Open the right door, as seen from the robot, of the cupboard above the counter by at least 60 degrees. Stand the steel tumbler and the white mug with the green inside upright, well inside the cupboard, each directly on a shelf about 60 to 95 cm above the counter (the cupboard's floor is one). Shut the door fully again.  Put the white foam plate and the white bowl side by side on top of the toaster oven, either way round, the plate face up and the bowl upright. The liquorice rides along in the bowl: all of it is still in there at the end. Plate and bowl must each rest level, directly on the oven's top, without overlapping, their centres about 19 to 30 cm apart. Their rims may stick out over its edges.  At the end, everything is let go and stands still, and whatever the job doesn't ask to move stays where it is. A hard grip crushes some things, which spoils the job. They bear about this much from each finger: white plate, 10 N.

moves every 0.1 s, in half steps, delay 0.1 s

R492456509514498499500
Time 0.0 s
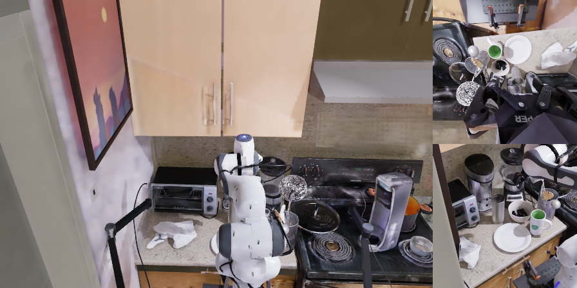C529 R531753581507597521401504514083e524696446

R484410518528494501500
R476370524542492498500
R470344523547490499500
R469338522550490499500
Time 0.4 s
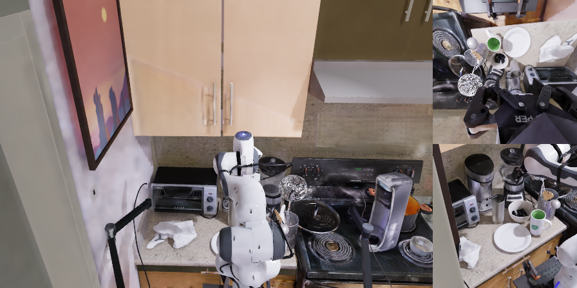C529 R529740585507593536401502512083e524699442

R467338523551490500500
R469342525551490500500
R467346526550490499500
R465346527550488499500
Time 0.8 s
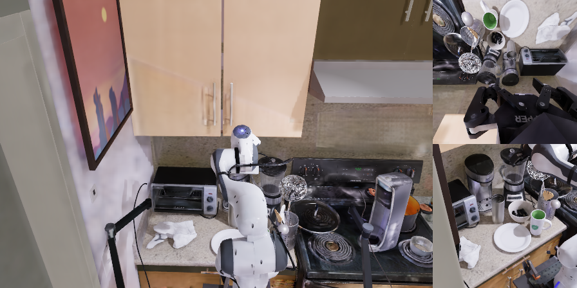C529 R525716589505580560400500509083e525703436

R465346527550488499500
R467346529548488500500
R468346528547488499500
R468344528547488499500
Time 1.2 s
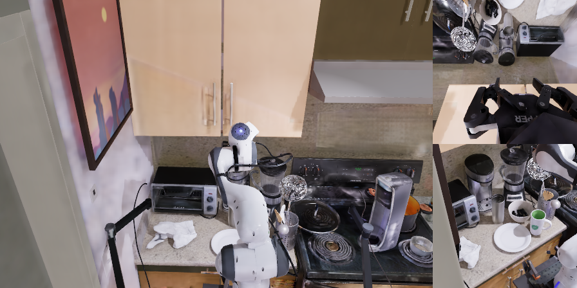C529 R521694593503562579400499505083e525705434

R467344529549488497500
R467342529548488496500
R466344532546486497500
R474388525530490497500
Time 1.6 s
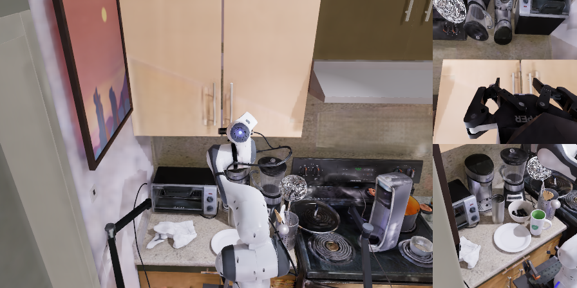C529 R517674596500542591400499501083e526705434

R483434521516492498500
R491466517506494498500
R493478513503496498500
R495482509
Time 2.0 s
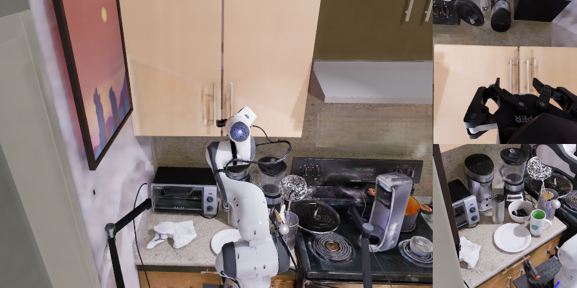C529 R515665598498534594400499499083e526703436

R495484507
R494486505
R495492504
R497496502
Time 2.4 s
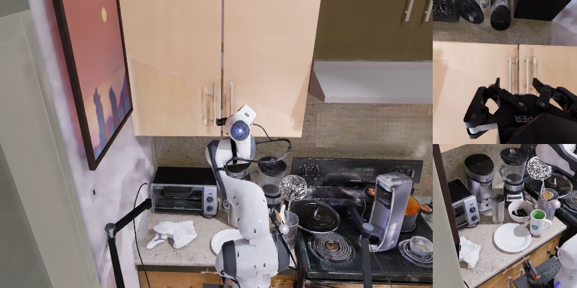C529 R515663599497533594400500497083e526703437

hold
hold
hold
hold
R502504529500500500460
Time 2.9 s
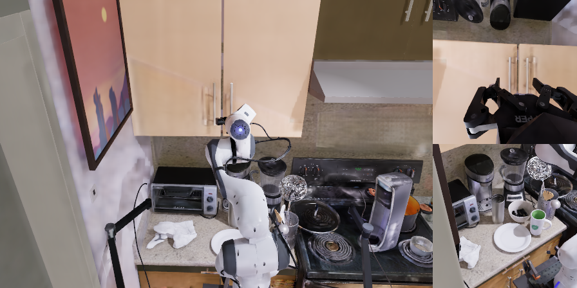C529 R514663599497533594400500497083e526702438

R503508559500498500460
R503512584500498500460
R503514602498498501465
R506512608498498501474
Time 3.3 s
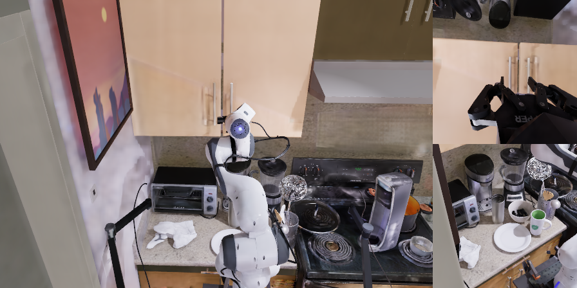C529 R514665607496533594400500496054e526698443

R507510609497500500482
R508506601497500500491
R507502593
R509498569
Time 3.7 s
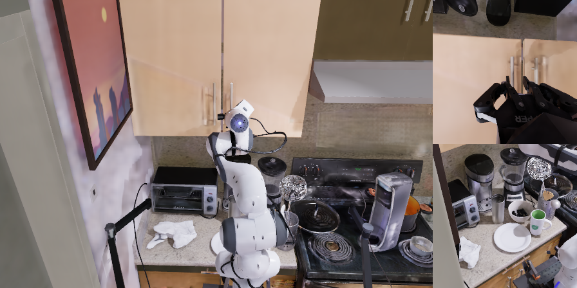C529 R514668622495534594400499495036e526693454

R508496549
R510492525
R510492510
R508492501502500499464
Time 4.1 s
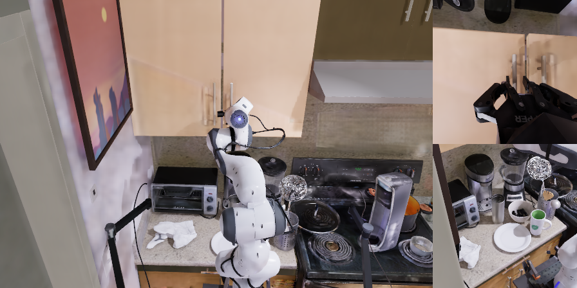C529 R513668629495534594400499495036e526690461

R509494498502500499464
R509496498502500499467
R509498498500500500475
R506498498500500500484
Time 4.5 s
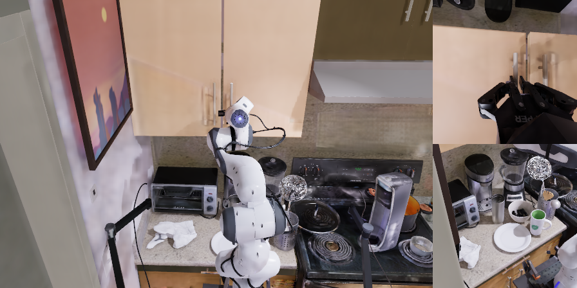C529 R514667629495534594400500494013e526690461

R506498498500502500487
R506498498500502500487
R506498498500502500487
R506498498
R506498498
R506498498
R506498498
R507498477500498500490
R510498454500494500490
R514498423500490500490
R517500398500486500490
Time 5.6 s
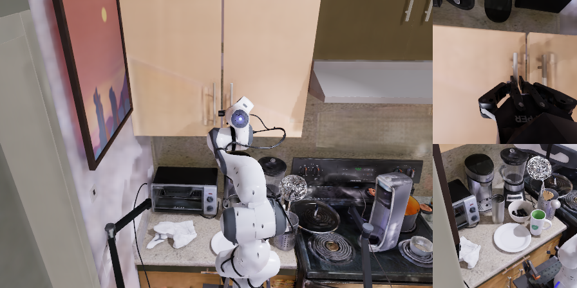C529 R514667627493534594400500493013e528691458

R522500379500484500490
R521500394500486500490
R528500394501486502490
R533500396501486502490
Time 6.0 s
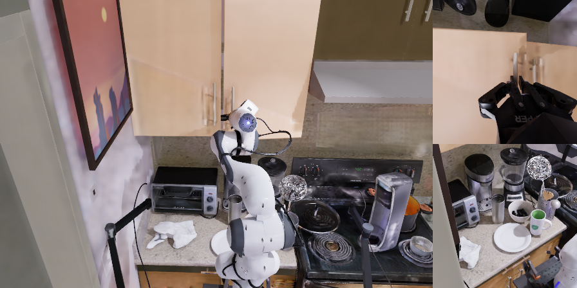C529 R516667613487535593401500486013e533696448

R536500393501484502490
R532500411502488503490
R538500412504488502490
R542500411504486502490
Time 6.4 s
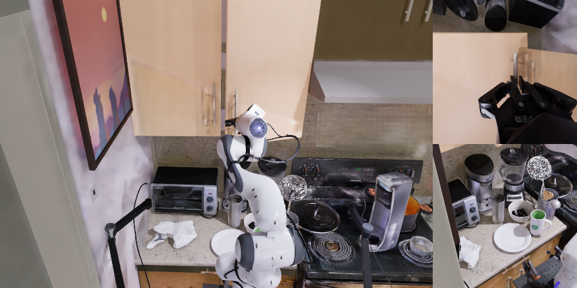C529 R519667601481535592402500479013e539702439

R546500406504484502490
R541500422502486503490
R547500420502486503490
R551500422502486503490
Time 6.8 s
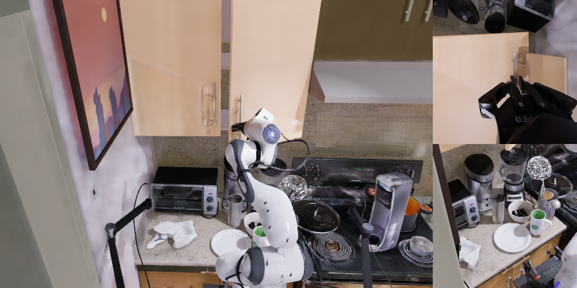C529 R524667589474535590404500472013e545710431

R555500418502486503490
R548500435504488502490
R552500434504488502490
R556500436504486502490
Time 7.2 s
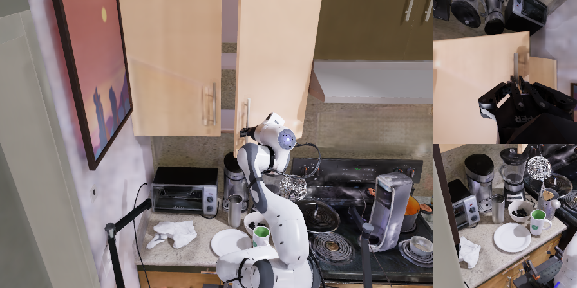C529 R531667578469535588406500467013e550717426

R562500431501484502490
R551500445501486502490
R556500446501486502490
R559500449500484500490
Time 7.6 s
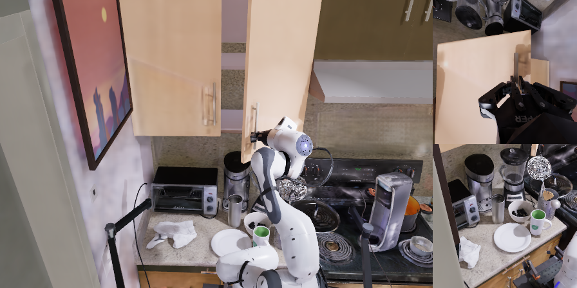C529 R538667569464534587408500461013e554724422

R565502444498482501490
R552502456498486501490
R558502457498486501490
R562502459499484498490
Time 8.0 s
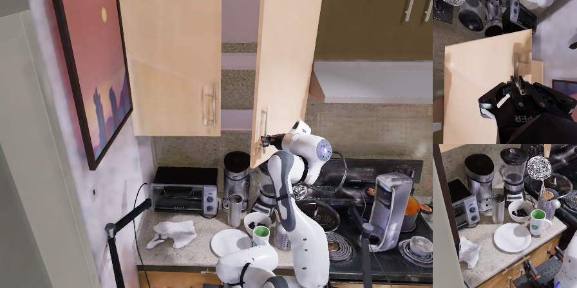C529 R549667560457533584411500455013e559730420

R569502456499482498490
R555502467497484500490
R561502467497484500490
R561502470496484498490
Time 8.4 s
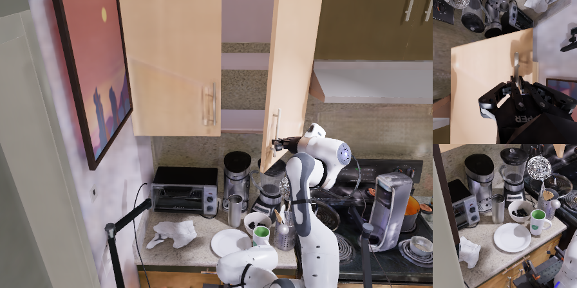C529 R559667553451532581414500449013e563733421

R562502472498484497490
R559502474498486497490
R540502484498490497490
R534502488498492497490
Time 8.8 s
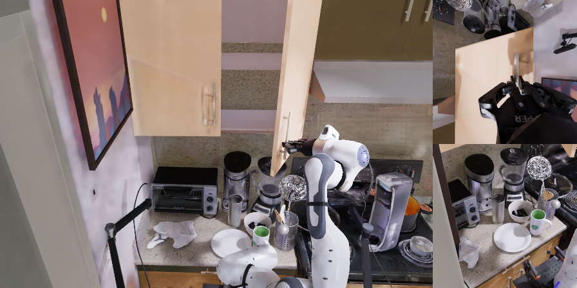C529 R568667548447532578417500444013e567734423

R527502492496492498490
R523502494496492498490
R521502494496492498490
R519502495495492497490
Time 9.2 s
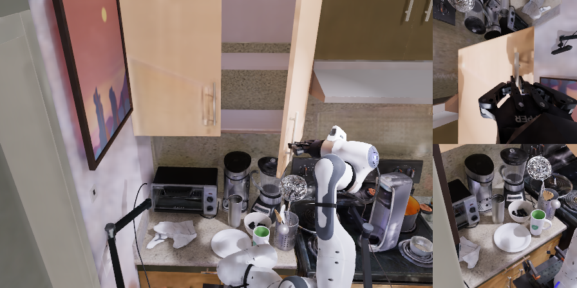C529 R572667546445531577419500442013e569735424

R515502496496492495490
R513502497496494495490
R513502497495494497490
R512502499495494497490
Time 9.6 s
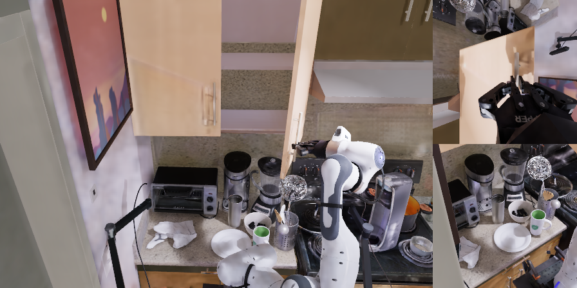C529 R575667545443531576420500440013e571735425

R506502501495494497517
R501504502495496497517
R497504502495496497517
R493506508495496497510
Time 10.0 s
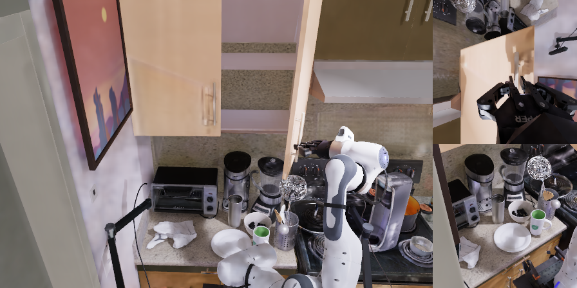C529 R577666544443531576420500440028e572735426

R490510510495496497500
R489512511495496497500
R490510513495496497500
R493506511
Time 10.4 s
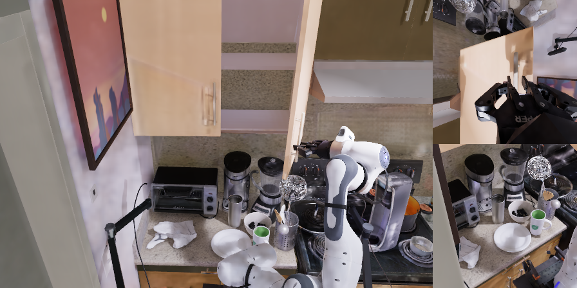C529 R577667544442532575421500439030e573735426

R496502508
hold
hold
hold
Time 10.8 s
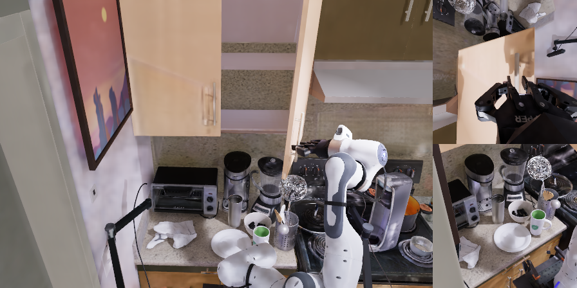C529 R576668545442534574422500438030e574734427

hold
hold
hold
hold
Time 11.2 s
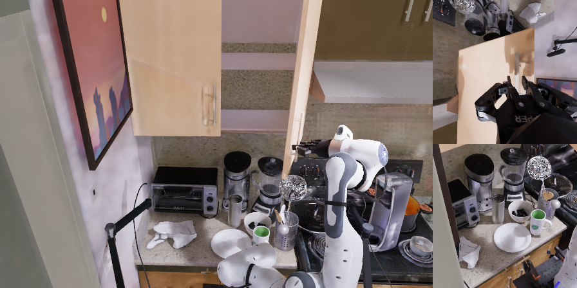C529 R576667545442534574421500438030e574734427

hold
R505494471497504500500
R511486443496508498500
R515480422495510497500
